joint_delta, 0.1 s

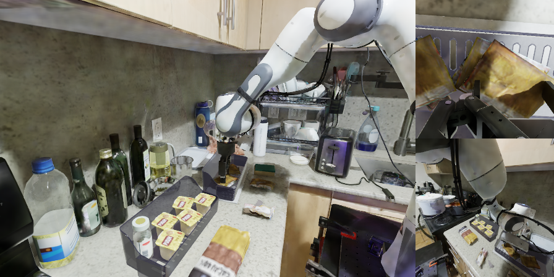R joints -20 33 5 -113 -5 146 -31, 588 -154 48, -1 1 -100, -31 95 1, 74. Camera 200 578 487, 52 -80 -31, -84 -55 1

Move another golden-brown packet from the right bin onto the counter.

R528517471498541514644499
